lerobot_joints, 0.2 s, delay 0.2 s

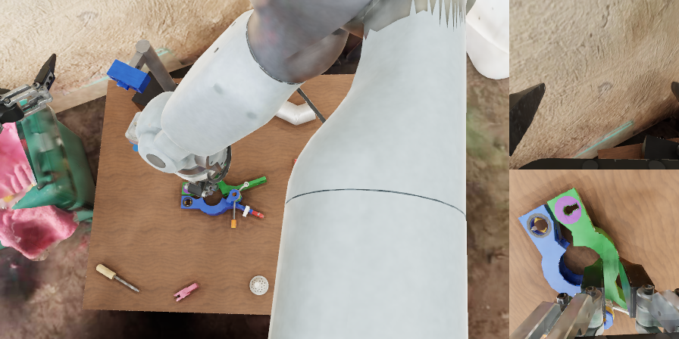R joints 24 85 -114 90 110 -32 16, 348 -33 123, 1 0 -100, 92 -39 1, 14. L joints 89 -69 -28 -122 -18 18 -4, 481 209 383, 95 -15 -28, -15 -99 -1, 101. Camera 147 -199 967, 26 11 -96, 3 -99 -11
{"right_j1.pos": 23.8, "right_j2.pos": 84.6, "right_j3.pos": -114.4, "right_j4.pos": 89.9, "right_j5.pos": 110.1, "right_j6.pos": -31.7, "right_j7.pos": 16.2, "right_grip.pos": 14, "left_j1.pos": 89.0, "left_j2.pos": -68.8, "left_j3.pos": -27.9, "left_j4.pos": -122.1, "left_j5.pos": -18.0, "left_j6.pos": 18.5, "left_j7.pos": -4.4, "left_grip.pos": 100}

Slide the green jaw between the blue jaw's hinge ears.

{"right_j1.pos": 23.7, "right_j2.pos": 84.4, "right_j3.pos": -114.6, "right_j4.pos": 90.2, "right_j5.pos": 110.0, "right_j6.pos": -31.5, "right_j7.pos": 16.1, "right_grip.pos": 29, "left_j1.pos": 89.0, "left_j2.pos": -68.8, "left_j3.pos": -27.9, "left_j4.pos": -122.1, "left_j5.pos": -18.0, "left_j6.pos": 18.5, "left_j7.pos": -4.4, "left_grip.pos": 100}
